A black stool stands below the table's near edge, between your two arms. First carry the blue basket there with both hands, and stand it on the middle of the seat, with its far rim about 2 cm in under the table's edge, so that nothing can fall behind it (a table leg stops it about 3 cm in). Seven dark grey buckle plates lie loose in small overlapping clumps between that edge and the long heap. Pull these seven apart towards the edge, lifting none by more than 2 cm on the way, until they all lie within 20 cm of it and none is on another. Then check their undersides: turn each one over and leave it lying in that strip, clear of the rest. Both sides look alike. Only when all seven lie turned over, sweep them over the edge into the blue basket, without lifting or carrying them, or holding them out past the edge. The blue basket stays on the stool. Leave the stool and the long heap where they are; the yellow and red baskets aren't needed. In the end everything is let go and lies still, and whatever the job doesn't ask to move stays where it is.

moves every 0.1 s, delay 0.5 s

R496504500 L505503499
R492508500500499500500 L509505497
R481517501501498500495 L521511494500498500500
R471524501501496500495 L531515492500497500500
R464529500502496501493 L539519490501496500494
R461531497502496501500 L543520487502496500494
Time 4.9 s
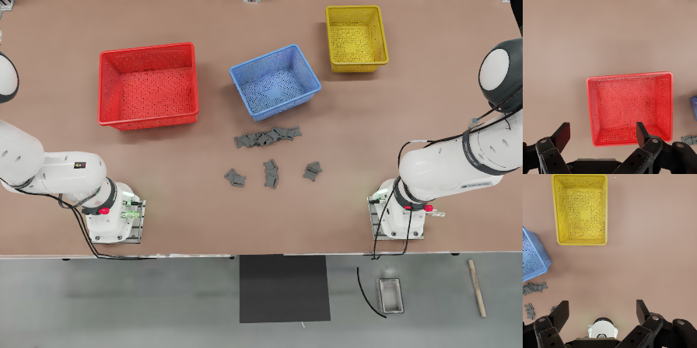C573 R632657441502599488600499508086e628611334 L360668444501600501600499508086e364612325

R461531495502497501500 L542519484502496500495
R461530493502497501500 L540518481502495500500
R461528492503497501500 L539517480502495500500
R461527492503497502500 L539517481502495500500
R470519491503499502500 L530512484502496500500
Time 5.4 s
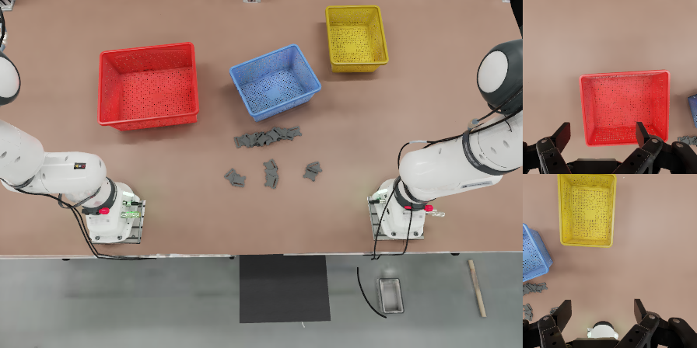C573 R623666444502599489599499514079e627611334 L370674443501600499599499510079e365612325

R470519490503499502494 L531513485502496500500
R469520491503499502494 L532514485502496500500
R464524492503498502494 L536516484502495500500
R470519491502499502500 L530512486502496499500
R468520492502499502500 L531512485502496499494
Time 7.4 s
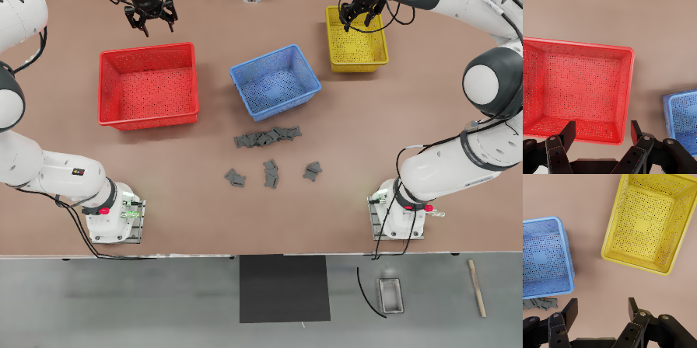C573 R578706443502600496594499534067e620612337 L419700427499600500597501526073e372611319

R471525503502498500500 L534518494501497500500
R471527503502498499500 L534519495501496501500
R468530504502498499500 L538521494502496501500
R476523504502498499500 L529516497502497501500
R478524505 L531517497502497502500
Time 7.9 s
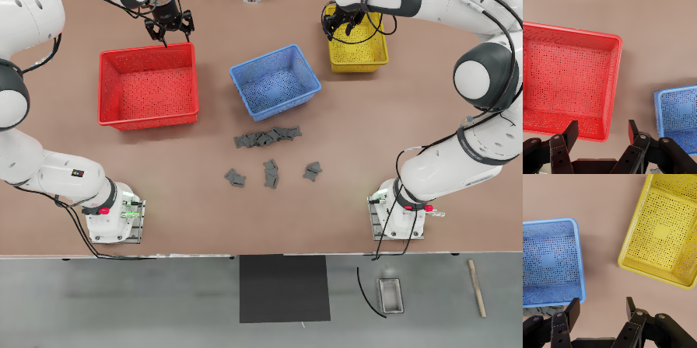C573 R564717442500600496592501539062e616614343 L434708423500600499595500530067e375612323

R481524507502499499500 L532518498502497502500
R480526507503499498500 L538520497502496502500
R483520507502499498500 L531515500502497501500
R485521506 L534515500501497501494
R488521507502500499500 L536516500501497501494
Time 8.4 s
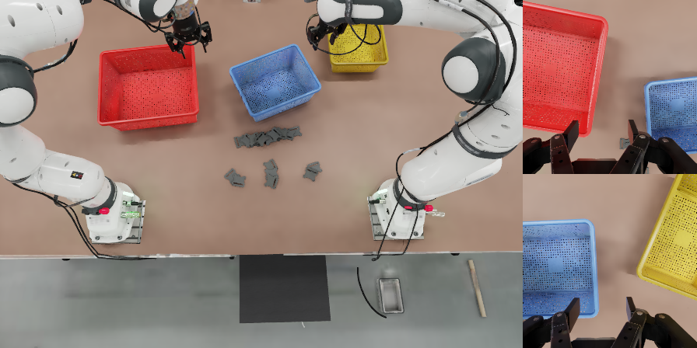C573 R554728442499600497590502543062e613617348 L446715419501600499594500533067e377613327

R489524508 L541518499502496501495
R491518508 L534514501502497501500
R494517506 L536517500502497500500
R496516505 L537519500502497500500
R497515505 L538520500502497501500
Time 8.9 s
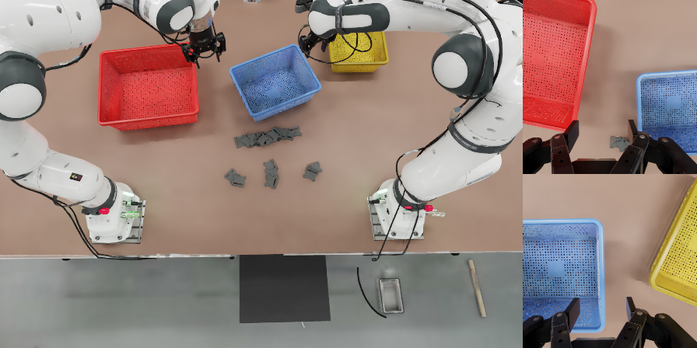C573 R550737442500600498589501545062e610620353 L457722415500600498593501537061e381615332

R497513505 L540526499501497501500
R498512504 L539529499501497501500
R498508504 L532526502
R499504504 L524526504
R499501504 L517524506
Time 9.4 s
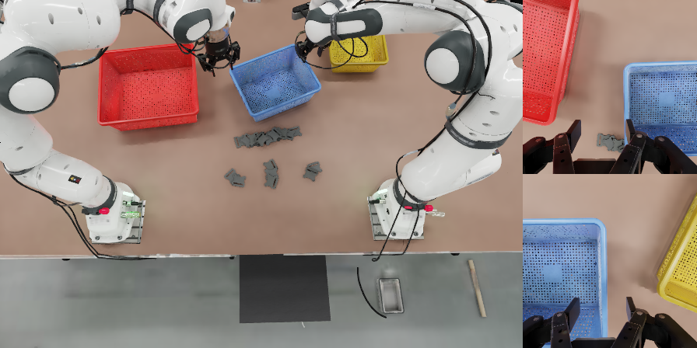C573 R548744442499600498589502545062e609623357 L469729412500600499591501541061e385619338

R499499504 L513521507
R499499504 L510515507
R499499503 L508513508503499500500
R499499502 L506511508503499500500
L505510508503499500500
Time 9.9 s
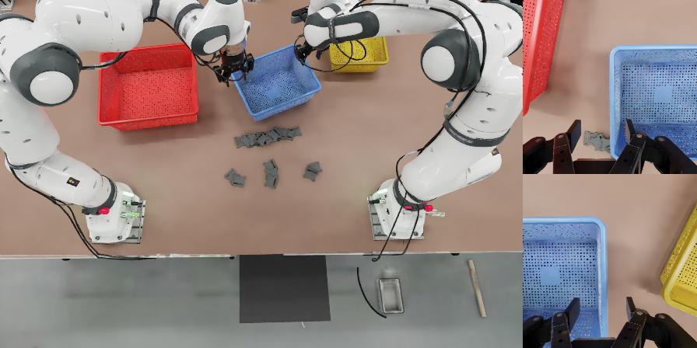C573 R548748442499600498589502545062e608624359 L478738410499600498590502543061e390623344

L504510507
L504509507
L503510506
L503510506503499501500
L503508505503500501500
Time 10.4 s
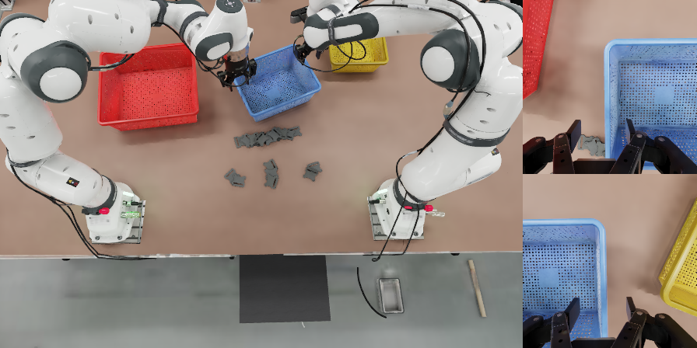C573 R547748443500600500590500544062e608624358 L480745410500600498590501543061e392626347

L503505505
L503503505
L502501506
L502501506503499501500
L502501505
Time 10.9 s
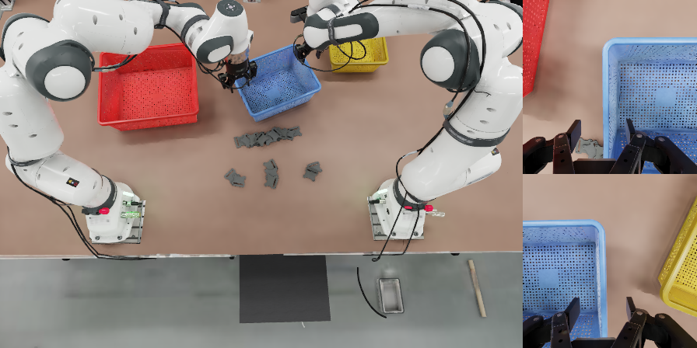C573 R547747443500600500590500544062e608624358 L480748410500600498590501544061e393627348

L502500503
L502500502
L502500502
L501500502
hold
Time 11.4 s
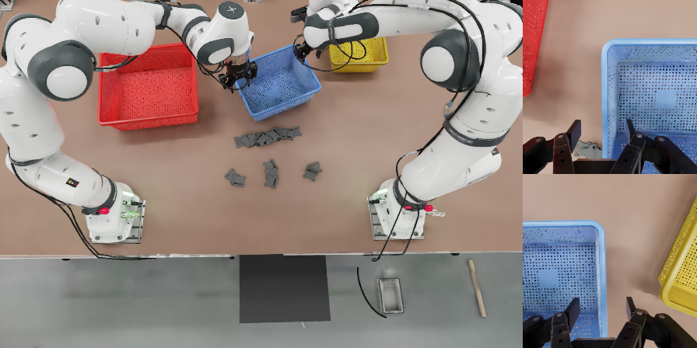C573 R547747443500600500590500544062e608624358 L480749411499600500590501544061e394628349

hold
hold
hold
hold
R500503499 L499502499
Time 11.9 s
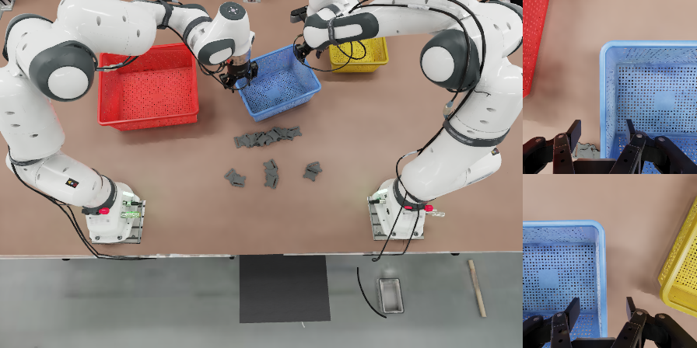C573 R547748443500600500590500544062e608624359 L481749411499600500590501544061e394628349

R499506499 L498505499
R498514498500499500489 L497513499500501500490
R498520499500500500489 L497520498500501500490
R498518500500500500489 L497519498500501499490
R498518501 L498519498
R498516502 L497517497
R498514503 L497515497
R498512503 L497513497
